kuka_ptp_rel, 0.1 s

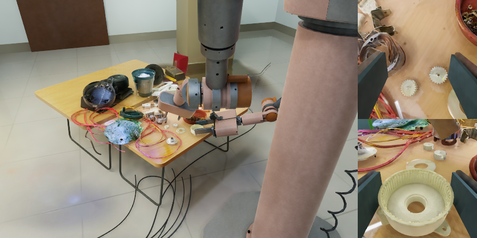R joints 109 -94 -134 -20 7 -37 7, 419 -46 29, 78 56 -27, 58 -81 0, 52. L joints -101 -107 137 -45 28 28 -9, 529 -9 59, 54 -36 -76, -77 -56 -29, 48. Camera -161 687 653, 58 -62 -53, -73 -69 0

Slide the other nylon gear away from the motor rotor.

R: GRIP(46.9)
L: PTP_REL {A1 0.21, A2 -0.63, A3 -1.54, A4 -0.13, A5 -1.75, A6 0.20, A7 -2.85}
L: GRIP(40.8)
